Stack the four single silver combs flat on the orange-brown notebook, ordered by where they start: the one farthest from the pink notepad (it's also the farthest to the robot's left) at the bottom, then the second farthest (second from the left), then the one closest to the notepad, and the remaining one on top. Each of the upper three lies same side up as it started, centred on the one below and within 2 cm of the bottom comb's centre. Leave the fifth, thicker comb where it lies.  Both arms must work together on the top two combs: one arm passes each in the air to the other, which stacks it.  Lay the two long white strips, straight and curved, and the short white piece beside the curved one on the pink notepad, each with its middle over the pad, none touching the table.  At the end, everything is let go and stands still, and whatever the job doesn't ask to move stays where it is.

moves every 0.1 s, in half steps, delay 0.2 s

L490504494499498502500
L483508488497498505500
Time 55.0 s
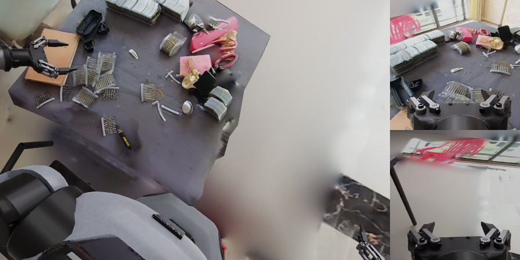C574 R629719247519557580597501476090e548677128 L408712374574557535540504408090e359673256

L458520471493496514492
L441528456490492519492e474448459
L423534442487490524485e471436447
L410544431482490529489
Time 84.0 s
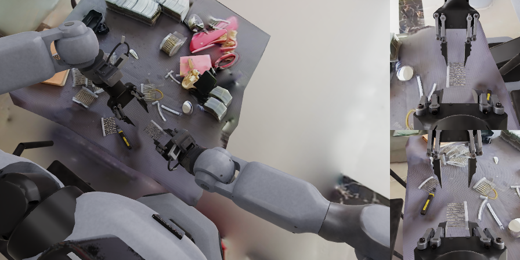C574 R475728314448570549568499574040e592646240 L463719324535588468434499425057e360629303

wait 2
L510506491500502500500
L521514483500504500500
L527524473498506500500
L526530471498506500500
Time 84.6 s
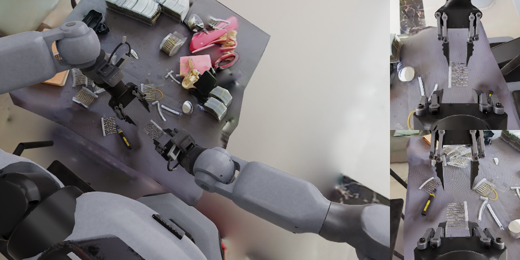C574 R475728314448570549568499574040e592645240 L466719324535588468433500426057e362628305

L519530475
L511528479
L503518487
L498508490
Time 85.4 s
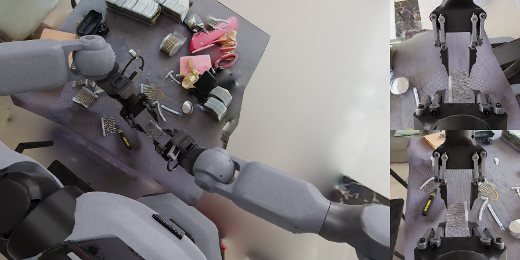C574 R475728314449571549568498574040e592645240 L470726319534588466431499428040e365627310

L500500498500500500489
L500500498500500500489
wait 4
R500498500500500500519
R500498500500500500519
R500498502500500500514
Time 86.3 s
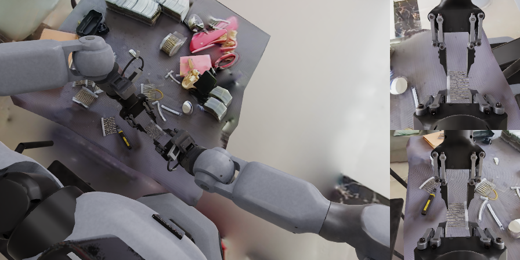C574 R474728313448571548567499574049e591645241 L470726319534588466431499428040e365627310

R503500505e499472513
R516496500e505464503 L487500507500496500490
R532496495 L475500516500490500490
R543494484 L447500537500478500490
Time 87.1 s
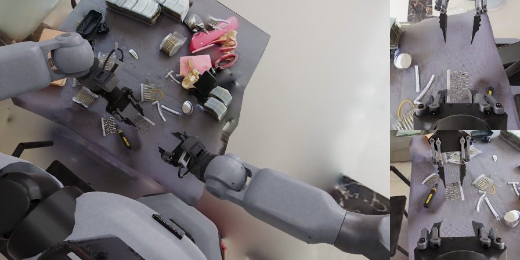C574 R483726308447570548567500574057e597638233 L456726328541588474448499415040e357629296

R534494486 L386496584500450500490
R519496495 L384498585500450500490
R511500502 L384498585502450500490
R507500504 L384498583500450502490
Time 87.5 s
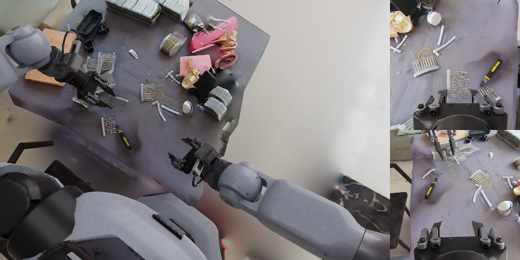C574 R489724304447570548567500574057e600634226 L433725345547587489480499402040e350631280

R507500504e499486504 L384498583500450502490e494522464
R507500504e499484506 L384496585502452500490e498526472
R507502504 L383498581500452500490
R506502507 L383500579500450500490
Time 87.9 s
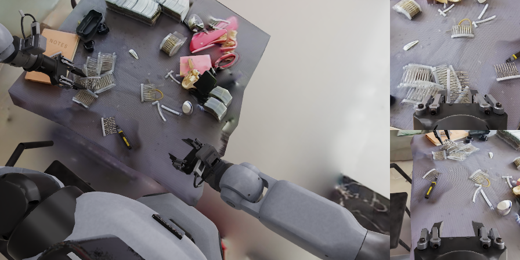C574 R489724304447570548567500574057e600633226 L410725361548588507515500401040e349634272

R506500507 L383498581500450500490
R508500506 L399504567500458500490
R508500506 L419508558500468500490
R508500506 L449520535500480500490
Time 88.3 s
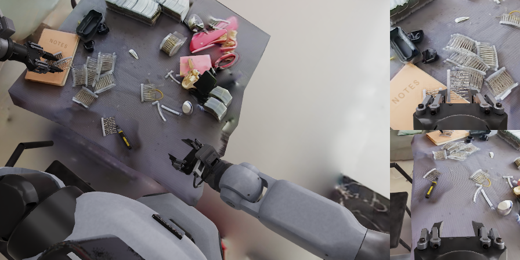C574 R488724304447570547567500575057e600632227 L387725376543588522546499411040e349637271

R508500506 L468526520500488500490
R508500506 L487528505
R508500506 L495528503
R505502505 L500516500
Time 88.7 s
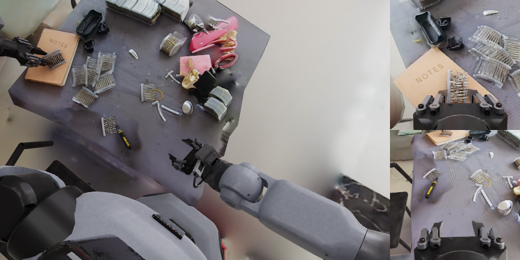C574 R489724304447570548567499574057e600632227 L380730381541588526555499416040e349638274

R505502503 L498506500
R503502503e499492504
Re499492504
hold
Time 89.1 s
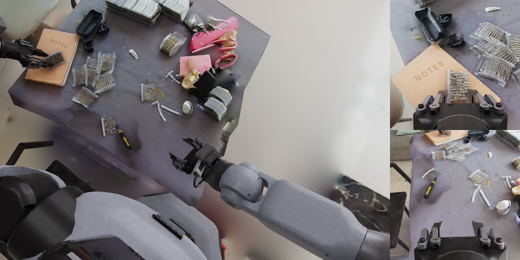C574 R489724304448570548567499574057e600632227 L380732381541588526555499416040e349638274

hold
hold
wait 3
L500500500500500500516
L500500500500500500516
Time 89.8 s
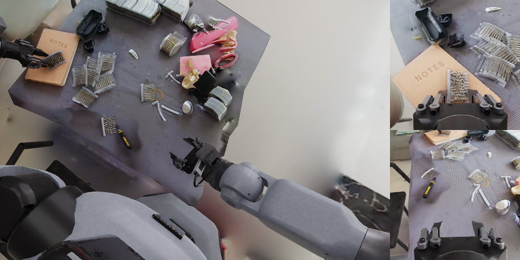C574 R489724304448571548567499574057e600631227 L380732381541588526555499416040e349638275

L500500498500500500513
L500498500
L501484498
L503472497500502500500
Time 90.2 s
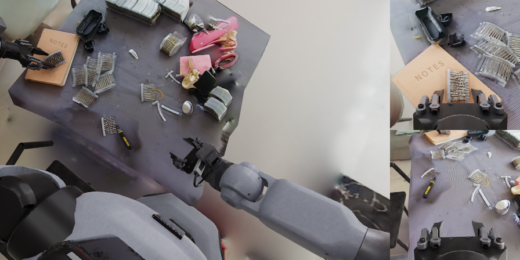C574 R489724305448571548567499574057e600631227 L380732381541588526555499416055e349638274

L516468488500514502500
L526470478499524504500
L539482464497538505500
L548490458497548505500
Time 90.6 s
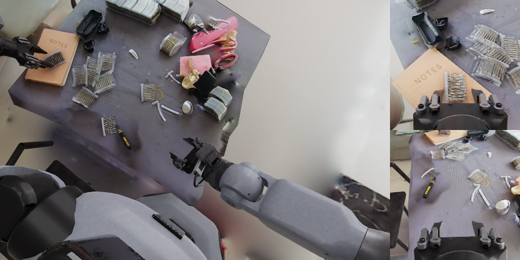C574 R489724305448571548567499574057e600631227 L382727379541588522548499412055e349637274

L553498453497552507500
L554502450498556509500
L558504448500558508500
L556504448499556506500
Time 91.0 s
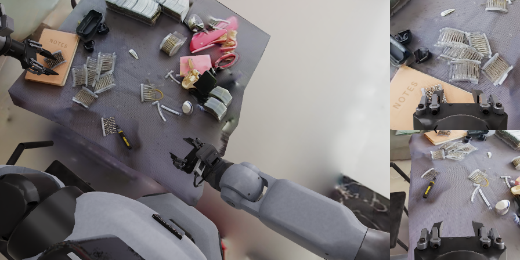C574 R489724305448571548567499574057e600631227 L393726368541591502506499400055e350633278

L555504446499556506500
L556504448502556508500
L557504446502556508500
L559502445502556508500e508480525
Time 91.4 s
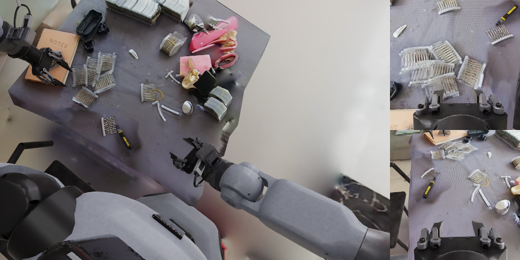C574 R489724305448571548567499574057e600631227 L403727359535593489471499404055e351631283

L560502447504558507500e508480527
L557504446503558505500
L557504444503556505500
L555504444505556505500
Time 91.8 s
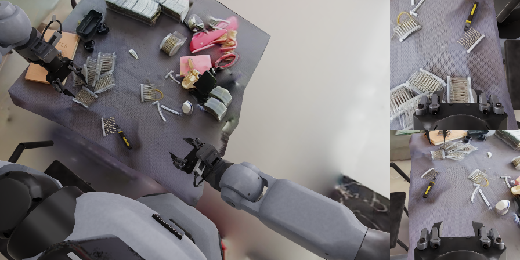C574 R489724305448571548567499574057e600631227 L415729347521595479431499427055e353628288

L559502443507558503500
L557504444507558503500
L552504449505550503500
L545504455503544503500
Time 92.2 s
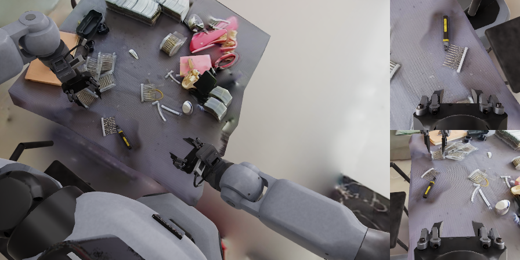C574 R489724305448571548567499574057e600631227 L424729338510597478410500456055e355628292

L530502468502530501500
L519500477502520500500
L507500486500510500500
L504500491
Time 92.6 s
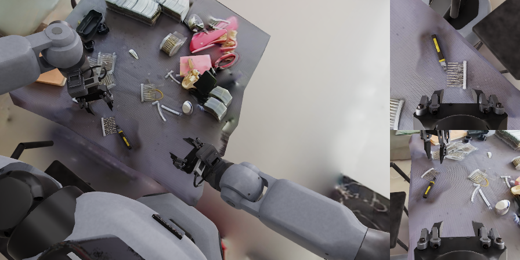C574 R489724305448571548567499574057e600631227 L431730332504598479403499478055e357628297

L501500496
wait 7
L501512494
L501524487
L498534482
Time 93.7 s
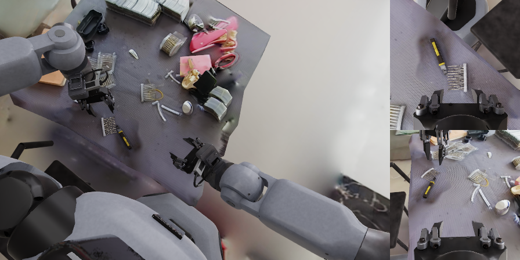C574 R489724305448571548567499574057e600631227 L432731330504598478402499479055e357627297

L498538484
L499536488
L499530494
L496518501
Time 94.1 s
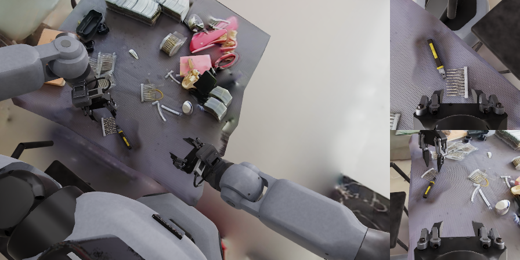C574 R489724305448571548567499574057e600631227 L432737328504597478402499480055e357627298

L495510503
L497504503502498500473
L499502502500498500473
L500500502500498500480
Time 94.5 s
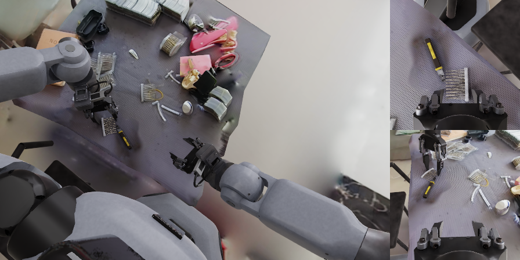C574 R489724305448571548567499574057e600631227 L431740328504597478402499479044e358627300

L500500502500498500489
L499500502500500500489
L499500502502500500489
L499488502
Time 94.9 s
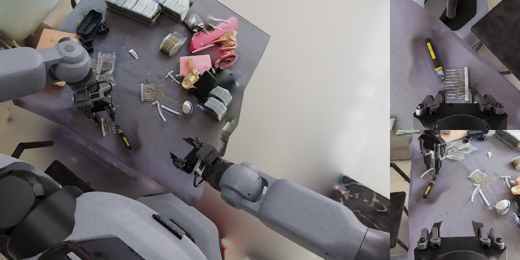C574 R489724305448571548567499574057e600631227 L432739327504597478402499479040e358627299

L500478502
L503464505
L503456505
L503462505
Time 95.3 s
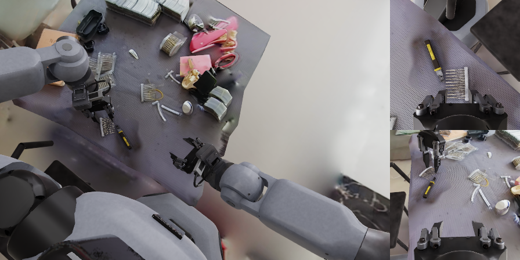C574 R489724305448571548567499574057e600631227 L431736327503597478402499479040e357627297

L503470505
L501482504
L503492503
hold
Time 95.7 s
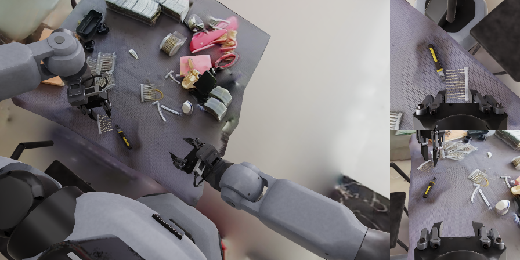C574 R489724305448571548567499574057e600631227 L431730327504598478402499479040e356627295

hold
L501498504
L501498504
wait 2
R498500492 L512500499500492500490
R497500486500498500500 L526502496500486500490
R495500481500496500500 L560504484500474500490
R495498481 L585508476500462500490
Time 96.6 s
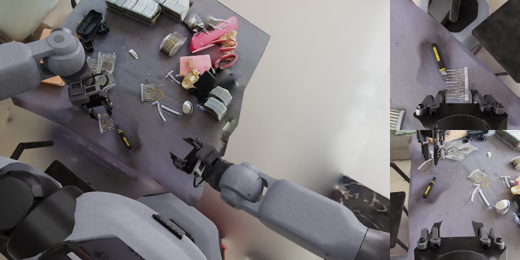C574 R489724304448571548567499574057e600631227 L434730328505598479404499474040e357627297

R497498486 L607508467500456500490
R499500494 L617510464498448500490
L607514465498454499490
L589520469500462500490
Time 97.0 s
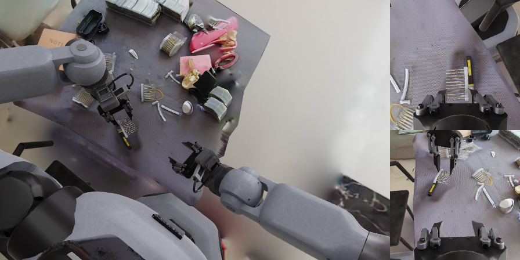C574 R489724301448571548566499575057e600631226 L455731323512598482419499441040e364627307

L558526476499476502490
L537530481498486500490
L513534493500492500490
L499534496
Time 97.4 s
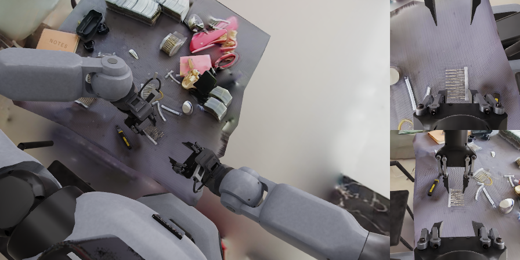C574 R489724301448571548566499575057e600631226 L470735319517597485434500425040e372628318

L496520499
L496508499e508494506
Le505492505
hold
